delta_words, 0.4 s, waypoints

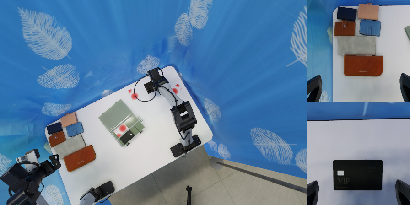R -7 1136 389, -17 93 33, 89 0 45, 96. L -518 871 -87, -22 88 42, 88 0 47, 98. Camera 1192, -1 97 23, 100 1 0

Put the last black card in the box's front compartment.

R right 1 down 48 near 1 tipaway 0 open 1 L right 0 tipaway 0
